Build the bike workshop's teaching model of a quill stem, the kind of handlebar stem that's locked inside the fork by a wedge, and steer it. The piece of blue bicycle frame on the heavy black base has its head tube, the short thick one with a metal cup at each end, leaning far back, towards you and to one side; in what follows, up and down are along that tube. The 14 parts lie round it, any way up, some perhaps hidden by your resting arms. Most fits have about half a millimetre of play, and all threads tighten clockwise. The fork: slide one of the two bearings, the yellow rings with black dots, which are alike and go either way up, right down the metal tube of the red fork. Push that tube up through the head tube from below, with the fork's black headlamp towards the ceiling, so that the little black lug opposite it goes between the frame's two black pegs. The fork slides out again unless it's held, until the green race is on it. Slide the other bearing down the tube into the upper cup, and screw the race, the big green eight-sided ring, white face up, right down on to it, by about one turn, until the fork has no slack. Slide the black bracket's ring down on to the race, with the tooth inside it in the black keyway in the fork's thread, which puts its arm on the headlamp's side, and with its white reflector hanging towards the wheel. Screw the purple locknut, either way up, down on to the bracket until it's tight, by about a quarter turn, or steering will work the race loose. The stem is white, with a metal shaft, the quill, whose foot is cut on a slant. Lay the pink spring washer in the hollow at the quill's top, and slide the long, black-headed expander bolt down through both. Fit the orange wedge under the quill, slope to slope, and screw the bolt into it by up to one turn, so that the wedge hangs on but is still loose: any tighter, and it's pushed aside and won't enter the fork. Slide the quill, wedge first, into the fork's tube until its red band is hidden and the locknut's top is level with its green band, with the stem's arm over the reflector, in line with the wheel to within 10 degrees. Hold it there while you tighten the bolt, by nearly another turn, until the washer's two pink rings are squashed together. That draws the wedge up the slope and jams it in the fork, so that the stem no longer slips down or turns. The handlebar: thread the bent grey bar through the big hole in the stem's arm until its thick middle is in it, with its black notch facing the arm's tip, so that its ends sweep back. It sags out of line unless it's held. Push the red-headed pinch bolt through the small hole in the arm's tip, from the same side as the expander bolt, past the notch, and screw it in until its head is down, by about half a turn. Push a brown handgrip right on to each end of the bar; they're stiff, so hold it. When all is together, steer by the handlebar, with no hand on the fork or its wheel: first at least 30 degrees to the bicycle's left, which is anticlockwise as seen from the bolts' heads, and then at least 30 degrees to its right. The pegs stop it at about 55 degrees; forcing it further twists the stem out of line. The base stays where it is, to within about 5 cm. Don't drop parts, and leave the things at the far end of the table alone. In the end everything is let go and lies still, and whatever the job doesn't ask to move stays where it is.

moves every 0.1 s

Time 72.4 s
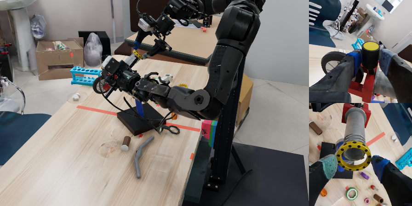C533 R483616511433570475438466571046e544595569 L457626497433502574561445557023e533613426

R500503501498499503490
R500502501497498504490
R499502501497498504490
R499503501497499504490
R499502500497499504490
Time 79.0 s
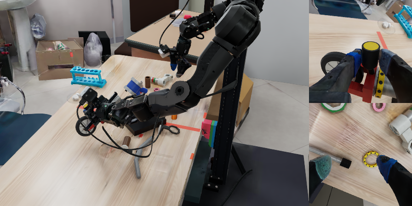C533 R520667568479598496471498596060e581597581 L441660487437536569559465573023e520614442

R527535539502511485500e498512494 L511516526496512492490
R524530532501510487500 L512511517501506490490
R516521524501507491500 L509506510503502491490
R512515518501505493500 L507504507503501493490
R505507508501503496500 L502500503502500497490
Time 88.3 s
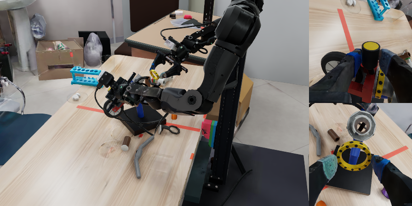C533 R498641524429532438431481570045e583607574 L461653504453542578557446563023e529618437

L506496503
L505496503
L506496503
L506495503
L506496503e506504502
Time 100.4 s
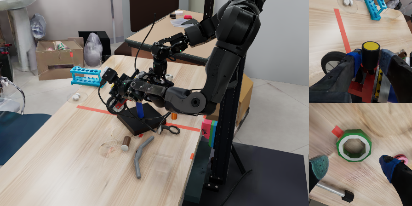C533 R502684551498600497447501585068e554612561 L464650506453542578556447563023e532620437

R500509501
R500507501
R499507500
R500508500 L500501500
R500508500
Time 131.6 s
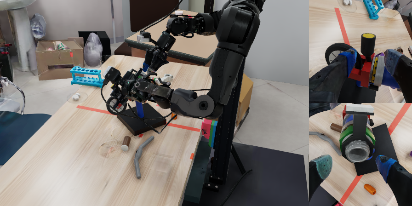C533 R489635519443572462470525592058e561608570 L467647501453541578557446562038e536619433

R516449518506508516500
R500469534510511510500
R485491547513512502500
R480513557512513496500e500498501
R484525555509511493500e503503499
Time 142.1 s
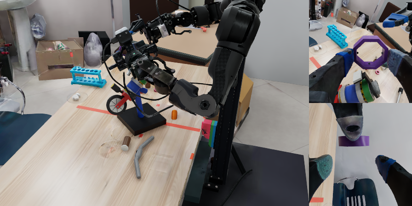C533 R479609514438513422460410516058e560601575 L474613507469513594589470534044e535617430

R502499502
hold
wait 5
L512506496494502499490
L524512492487503499490
L536521486478504498490
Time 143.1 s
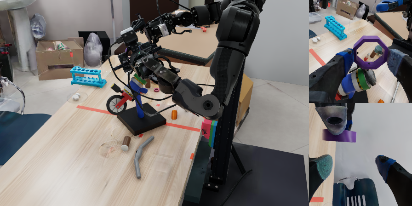C533 R479609514439513422460410517058e560601576 L481617505472525593590473534044e536615427

L544526484474505497490
L545534486472506497490
L543539489472507497490
L541548493472507496490
L539552495472506497490
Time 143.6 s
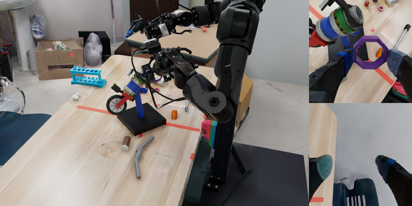C533 R479609514439513422460410517058e560601576 L502636498483569571592486536044e540611420

L536554498474506496490
L534553503476506496490
L527557505477505497490
L524560507478504496490
L521561507479504496490
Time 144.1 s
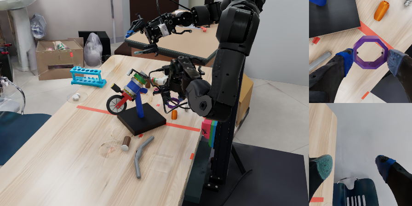C533 R479609514439513422460410517058e560601576 L516664500493593537595495530044e539620432

L519561508479504497490
L512552505484502498490
L508542504489501498490
L501529500494500500490
L499519500
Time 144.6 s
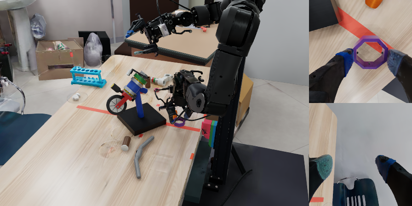C533 R479609514439513422460410517058e560601576 L522685502497598517596498528044e540625444

L497512499
L498509500
L499504501
hold
hold
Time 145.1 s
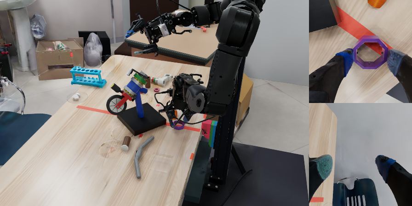C533 R479609514439513422460410517058e560601576 L522687502497599517596498528044e540625445

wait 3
L499502500
L499504500
L500506500
L500506500
L500503500
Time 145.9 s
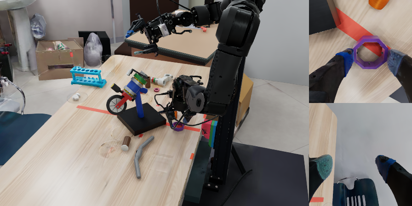C533 R479609514439513422460410517058e560601576 L521689502497598517596498528044e540625445

hold
hold
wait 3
L500501499500500500516
L500501499500500500516
L500479497500500500514
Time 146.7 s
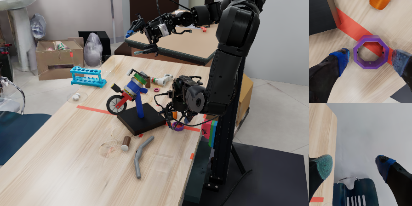C533 R479609514439513422460410517058e560601576 L521688502497599516596499527057e540625445

L501455496
L500465500
L499487501
L499498499
L499499498
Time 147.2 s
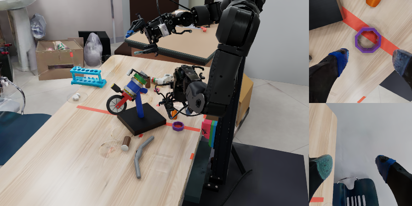C533 R479609514439513422460410517058e560601576 L522679501496598517597499526059e539624442

hold
hold
hold
hold
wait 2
L494495487500498497500
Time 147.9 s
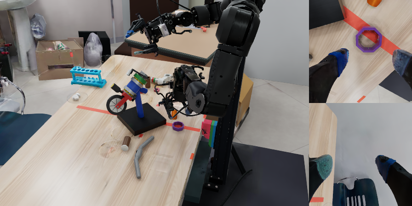C533 R479609514439513422460410517058e560601576 L521679501496598518596499527059e539624442

L487489475501496494500
L476483459501494493500
L473479451502492490500
L470478446501491490500
L470478446501492491500e486465464
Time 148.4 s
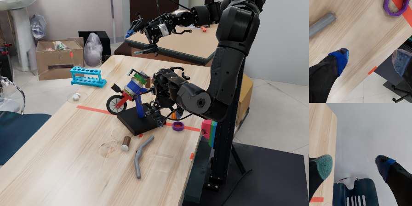C533 R479609514439513422460410517058e560601576 L512669479514597522589478539059e536614426

L474481453501493492500e486465470
L474484457500494494500
L482488472501496496500
L485492478499496497500
L494496490
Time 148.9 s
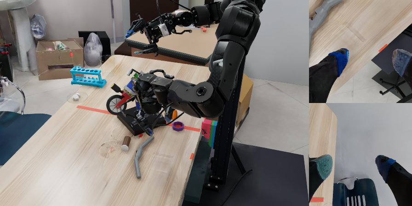C533 R479609514439513422460410517058e560601576 L503663463522595524583469547059e532604417

L496499496e496494497
Le497495498
hold
hold
hold
R506507498502503495500
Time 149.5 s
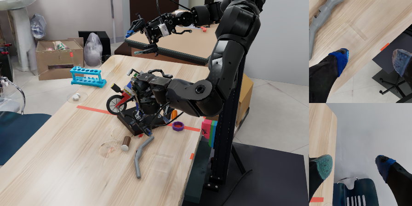C533 R480609514438514423459410517058e561601576 L503663462522595524583469547059e531602417

R512513497505506489500
R520520493507508483500
R524523492509510481500
R528526490509510479500
R528527490509510479500
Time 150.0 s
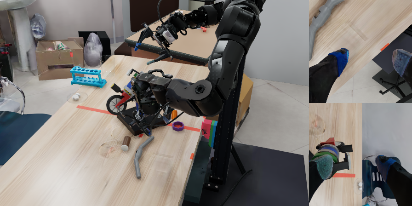C533 R488620512435542437437424515058e565601577 L503663462522595524583469547059e531602417

R527530490510510479500
R527533489509510479500
R528537489509509479500
R528539490509510478500
R527540490509511478500
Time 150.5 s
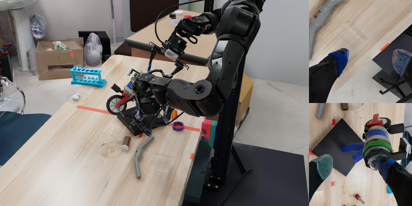C533 R501639508448577463414452520058e561608570 L503663462522595524583469547059e531602417

R527541489509511478500
R527545491509511478500
R527547492509511478500
R527551493510511478500
R527554492510511477500
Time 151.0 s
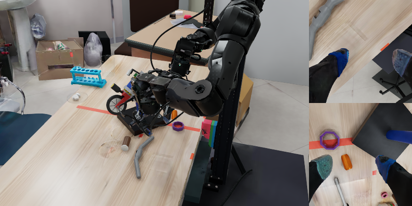C533 R512662504476596485407482533058e557616558 L503663462522595524583469547059e531602417

R525549494509510479500
R522543496508509483500e501513470
R515531498506506488500e503510477
R512522498504505491500
R504510500503503496500
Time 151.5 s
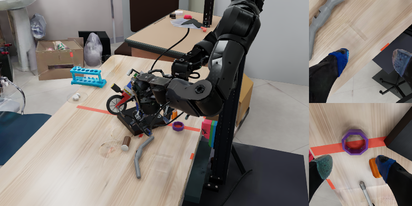C533 R521679502498600496409500542058e557621547 L503663462522595524583469547059e531602417

R501503500
hold
hold
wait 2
R499509501
R499515502
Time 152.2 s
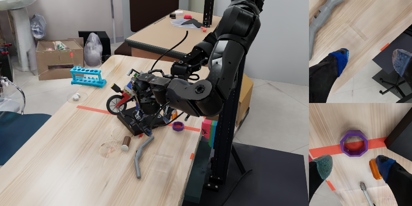C533 R520682503499600497410500544058e557621546 L503663462522595524583469547059e531602417

R500516503
R501509501
R501508500
R500508499
R501509500
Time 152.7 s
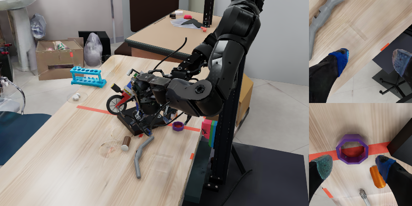C533 R520687503499600498410500544058e557622544 L503663462522595524583469547059e531602417

R501508500e505504493
R501508499e506504493
R501507498
R500506499
R500503500500500500460
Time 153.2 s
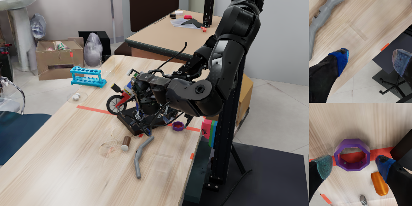C533 R520690503499600498410500544051e558623542 L503663462522595524583469547059e531602417

R500501499500500499460
R500500499499500500460
R500500500499500500460
R500500499499500500460
R500500500500500500460
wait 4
R498485503499499502490
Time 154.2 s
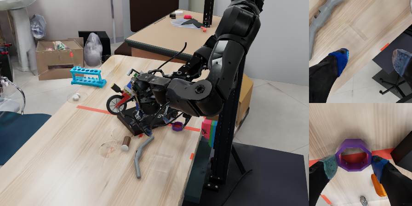C533 R520689503499600498410500543044e559622543 L503663462522595524583469547059e531602417

R495470505499497504490
R485464512496491512490
R477465517493487519490
R476469525494485522490
R478471523493483523490
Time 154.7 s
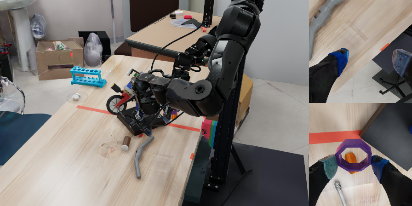C533 R513674511475596486406480527044e563618559 L503663462522595524583469547059e531602417

R486469522494480522490
R494466521495479520490
R503463517497477518490
R509462516499477517490
R511463519502477516490
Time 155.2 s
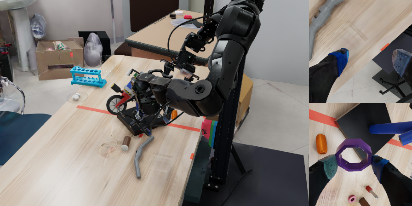C533 R513658519455583466412452497044e573605576 L503663462522595524583469547059e531602417

R511466522504478517490
R492476532509486519490
R475487540512495521490
R457485538512502521490e502502499
R452483533511506518490e494511496
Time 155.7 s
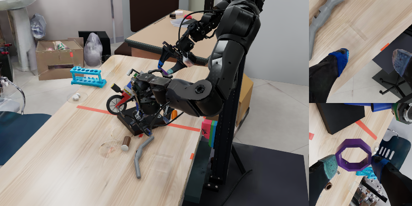C533 R505646537434569470438428470044e580593583 L503663462522595524583469547059e531602417

R465468504506496513490
R484459480504484506490
R495459468505476506490
R500467467507473506490
R501480471509473505490
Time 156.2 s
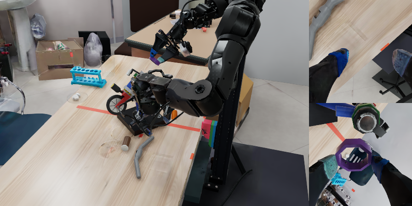C533 R500631527439565456460426446044e574592583 L503663462522595524583469547059e531602417

R497486475510473506490
R494496483513475506490
R491502489514476506490
R490507494516477505490
R489510498517478504490
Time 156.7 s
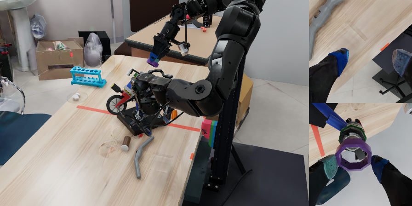C533 R499631521454572448494439421044e564590582 L503663462522595524583469547059e531602417

R488511498512486503490e481507491
R488511496507493502490e486512490
R492508494502497500490
R494505496501497500490
R496503499
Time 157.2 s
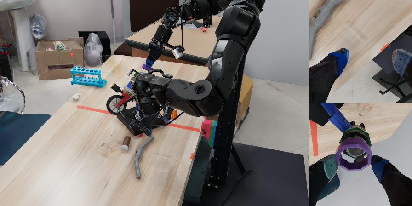C533 R494636520460577450508449415044e557593579 L503663462522595524583469547059e531602417

R498501499
hold
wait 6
R497501499500501501490
R495502497499501502490
R497502497
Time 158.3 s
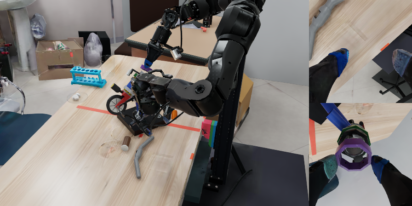C533 R493636519459576450509449415044e556593578 L503663462522595524583469547059e531602417

R498504498
R498504497
R499505497
R500504498
R501504499
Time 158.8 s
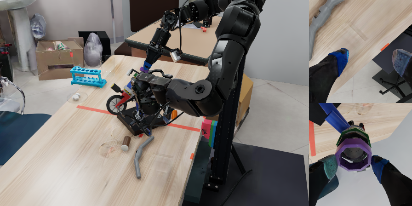C533 R492638518458576450509449415044e556594577 L503663462522595524583469547059e531602417

R502503498
R503503498
R503503498
R502502499500501501490
R502502499
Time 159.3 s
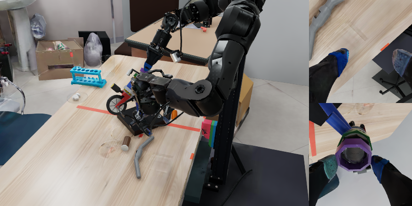C533 R493639518457576451509449414044e556595577 L503663462522595524583469547059e531602417

R502502498500501502490
R502502498500502503490
R501502499500503504490
R501502499500503505490
R500500500500500500490
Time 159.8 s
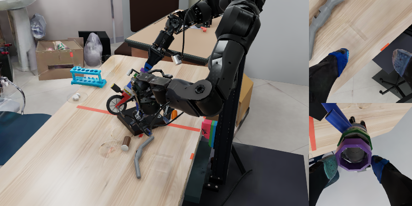C533 R493639518451573453509450414044e558596578 L503663462522595524583469547059e531602417

R500500500500500500490
hold
hold
hold
hold
R503499502
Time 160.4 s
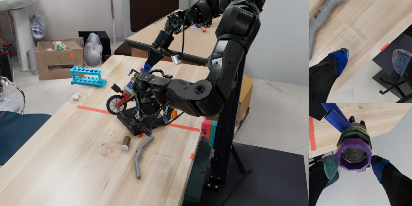C533 R492639518451573453509450414044e558596578 L503663462522595524583469547059e531602417

R505496503
R502495503500498496490
R498494501499495493490
R494494502500497497490
R496496502
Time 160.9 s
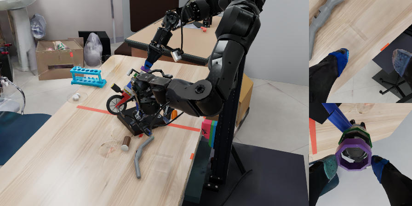C533 R493637519457576451509450414044e557594578 L503663462522595524583469547059e531602417

R499498500
hold
R500499498500501500490
R500498497501502500490
R498500496
R497501495
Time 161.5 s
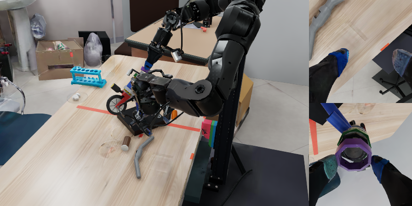C533 R493638518457577452507450413044e556594578 L503663462522595524583469547059e531602417

R497502497
R498503499
R500503498
R502503498
R503503498
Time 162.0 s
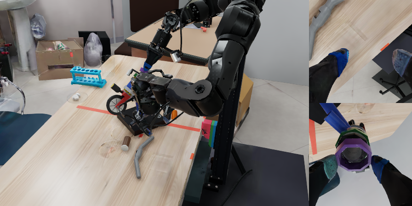C533 R492638517456576453508451413044e556595577 L503663462522595524583469547059e531602417

R503503498
R503502498
R503502499500500501490
R502502498500501502490
R503503497500501503490
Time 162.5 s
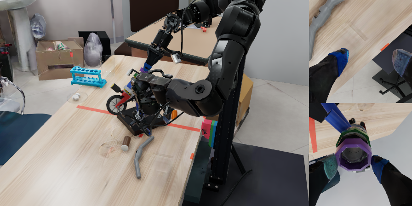C533 R492639517454575454508451413044e556595577 L503663462522595524583469547059e531602417

R502502498500502504490
R502503498500503504490
R501503498500503504490
R500501498499503505490
R499500499499503506490
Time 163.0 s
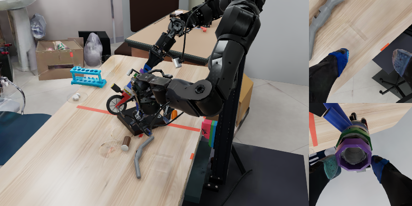C533 R492640517444571457507452412044e559598577 L503663462522595524583469547059e531602417

R500500498500502505490
R499499499500503506490
R497498500500505508490
R499499499499503505490
hold
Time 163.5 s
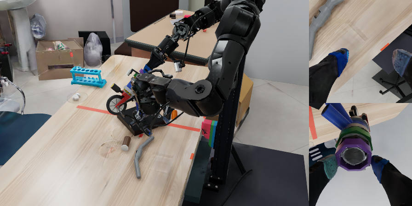C533 R491640516436566460506453412044e561600576 L503663462522595524583469547059e531602417

hold
hold
R500499500487512493490
R500499500474524485490
R498500499469529482490
R497501498468530482490
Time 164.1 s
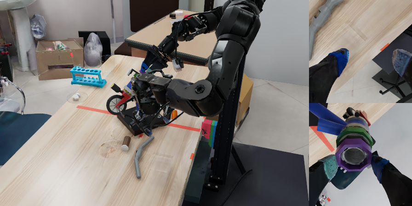C533 R491640516436565459468429437044e564606573 L503663462522595524583469547059e531602417

R497501497468530482490
R497501497468529482490e506517485
R497500497468529483490
R498498496468529483490
R499497497473524486490e506513485
